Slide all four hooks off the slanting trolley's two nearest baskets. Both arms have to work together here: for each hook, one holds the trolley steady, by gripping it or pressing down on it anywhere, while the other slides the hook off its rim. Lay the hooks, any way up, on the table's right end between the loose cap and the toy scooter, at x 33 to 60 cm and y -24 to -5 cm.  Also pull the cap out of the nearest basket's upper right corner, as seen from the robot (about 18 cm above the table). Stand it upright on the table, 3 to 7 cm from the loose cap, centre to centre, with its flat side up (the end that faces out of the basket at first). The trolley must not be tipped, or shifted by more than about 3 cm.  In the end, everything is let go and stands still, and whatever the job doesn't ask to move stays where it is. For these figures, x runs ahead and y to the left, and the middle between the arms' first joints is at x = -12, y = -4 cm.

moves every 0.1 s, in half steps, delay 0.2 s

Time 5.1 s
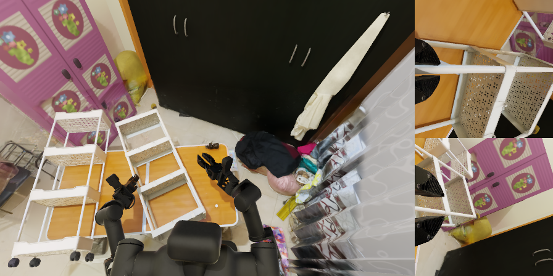C561 R478765373436523574575539553027e556775257 L382818361495567574582461541014e404775237

R332506462489482494500e469466590
R353526457490484486500e470462586
R379544458491488480500e473458581
R406562458490492474500e475454575
R435574465493498468500e477452567
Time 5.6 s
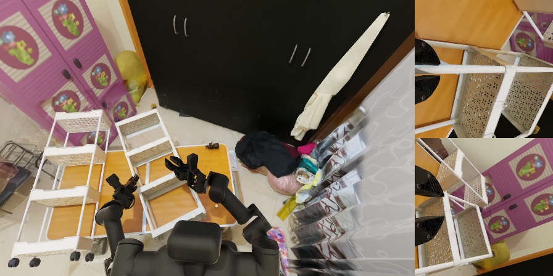C561 R437766366429532562570542558027e548767280 L382818361495567574582461541014e404775237

R461580477496502465500e478452561
R486584488498504465500e481452554
R508578499500506464500e484454548
R523572508502508464500e485458540
R532558515503508470500e488462535
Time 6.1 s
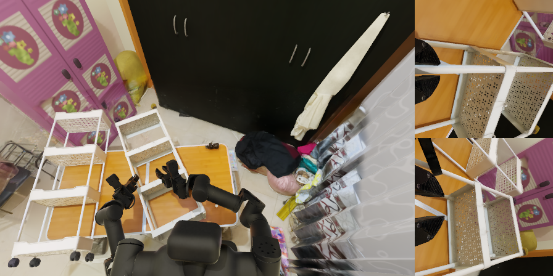C561 R427786361443555561581525553027e543756295 L382818361495567574582461541014e404775237

R538550516504508474500e491468527
R538536518506508477500e492472521
R528524515503506482500e491480515
R513512510502504490500e494488509
R504504503e497494504
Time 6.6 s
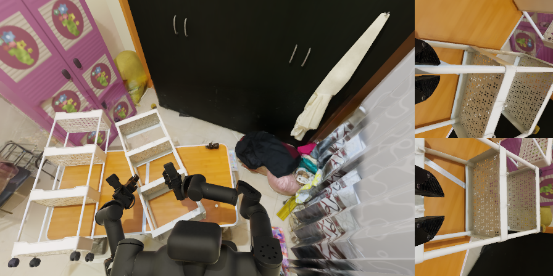C561 R436800364463566566589503546027e541748302 L382818361495567574582461541014e404775237

hold
hold
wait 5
R496524499500500500494
R492548497500502500494
R497550495500502500492
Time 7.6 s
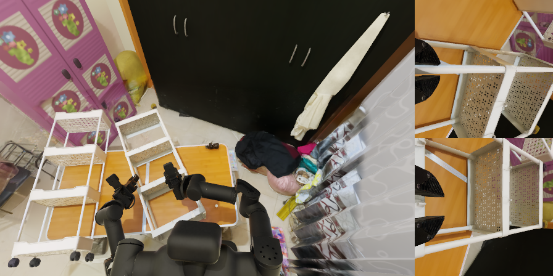C561 R437801365466566567589500545027e540747303 L382818361495567574582461541014e404775237

R501536496500500500495
R504520501500500500494
R502512498498500500495
R502506500498500498482
R500504500500500498484
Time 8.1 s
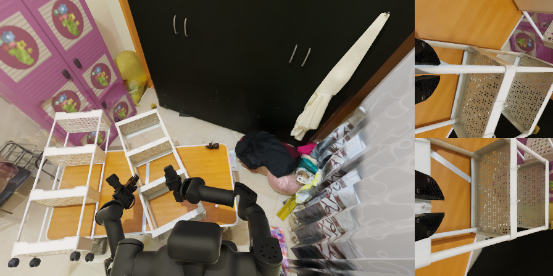C561 R436809365466566567590501544017e538749301 L382818361495567574582461541014e404775237

R500502500500500500492
hold
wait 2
R506502491
R509502481
R512500476
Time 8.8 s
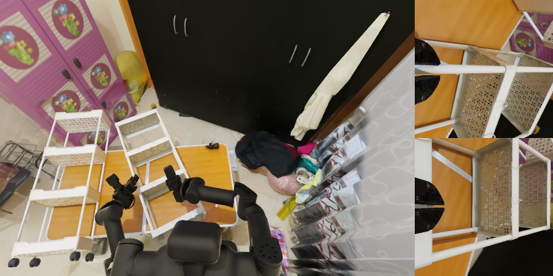C561 R436810365467566567590500544003e538750301 L382818361495567574582461541014e404775237

R515500472
R512490478
R509478485
R512462504
R518450523
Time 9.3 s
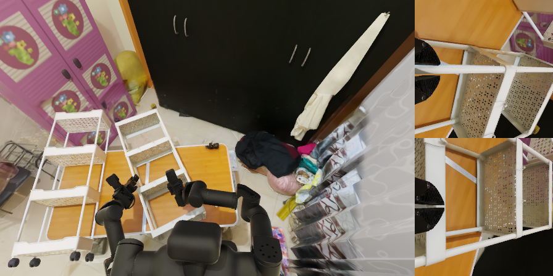C561 R439809359466567567590501545003e542751300 L382818361495567574582461541014e404775237

R515464523
R506486511
hold
hold
R531500511500502500497
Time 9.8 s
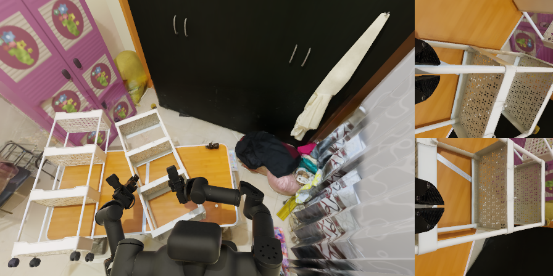C561 R441802361466566567590501545003e546748302 L382818361495567574582461541014e404775237

R560500520500504500497
R546500518
R542498517502504500497
R554496519
R547498520
R544496517500504500498
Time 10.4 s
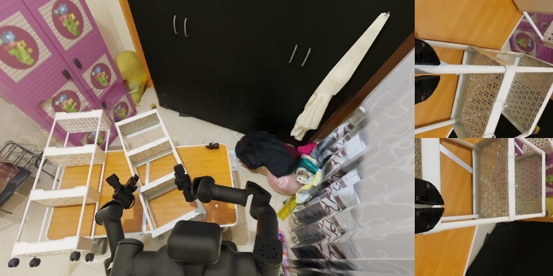C561 R451802364467566567590501543003e553748301 L382818361495567574582461541014e404775237

R554496519500504500498
R545498520
R544500517500504500498
R554500519500504500498
R547502520
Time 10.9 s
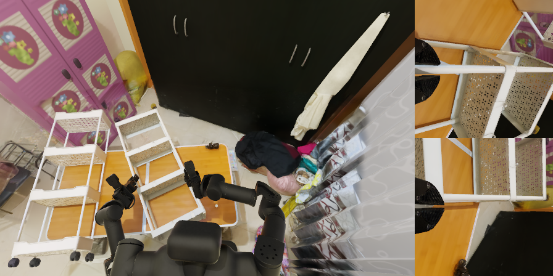C561 R463802369470566568592501540003e563746300 L382818361495567574582461541014e404775237

R542506515
R552514519500504502498
R548512518500506500498
R540520515
R548528518502502500498
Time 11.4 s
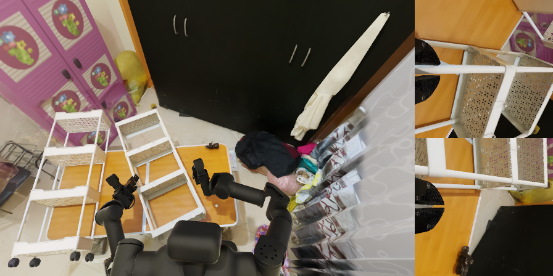C561 R476805373472567569593501537003e571744297 L382818361495567574582461541014e404775237

R544524515
R535534508
R538544514500502500498
R539538510
R531538507
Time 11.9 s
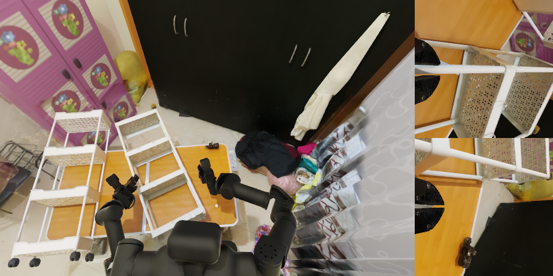C561 R485811377472566570593501536003e575745294 L382818361495567574582461541014e404775237

R533548511500502500498
R533542508
R531542507
R534548514502504500498
R529540507
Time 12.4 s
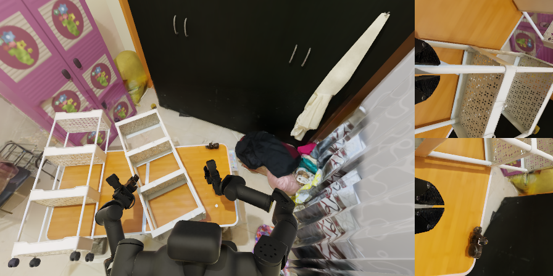C561 R492821379474566570594501534003e577747292 L382818361495567574582461541014e404775237

R526544502
R531548511
R531540507
R529542507498504498498
R531550511
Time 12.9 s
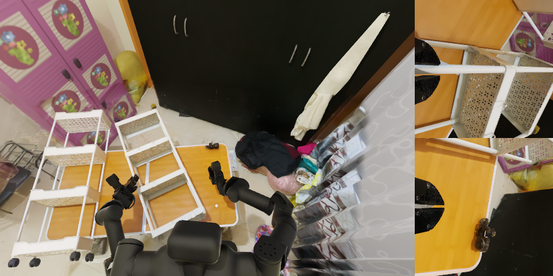C561 R500832382475566571594501533003e576749290 L382818361495567574582461541014e404775237

R527540507
R524542504
R519548509500502500498
R522544504
R510538500
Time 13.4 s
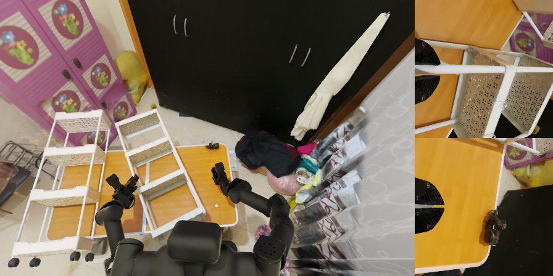C561 R506842384476566571595501531003e573752288 L382818361495567574582461541014e404775237

R504534503
R504536499
R504530499
R502522498
R502514498
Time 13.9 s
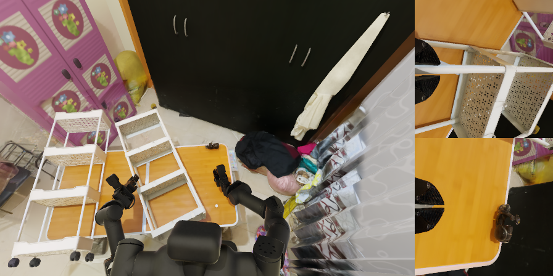C561 R508851385477566571595501531003e568756288 L382818361495567574582461541014e404775237

R500512500
R500512500
R500512500
R500512500
R500510500
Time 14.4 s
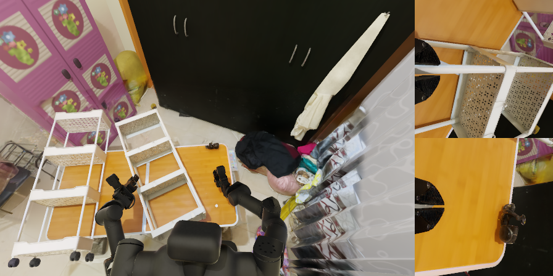C561 R508855384477566571595501530003e566757287 L382818361495567574582461541014e404775237

R500508498500500500515
R500508500500500500515
R498506500500500500512
R500502500500500500505
hold
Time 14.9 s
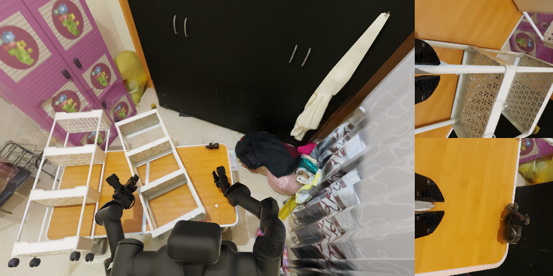C561 R508857384477566571595501530014e564758287 L382818361495567574582461541014e404775237

hold
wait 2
R492454499502498500506
R485408495502498500506
R461388493505492505505
R441390488507486507500
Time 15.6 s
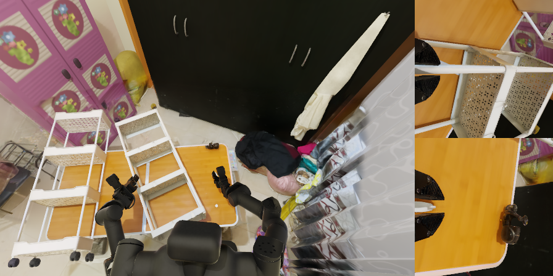C561 R508852383477567571595500531020e567756287 L382818361495567574582461541014e404775237

R438398482505486507500
R440398484505488507500
R438398484505488507500
R438396484505486507500
R432402483507486507500
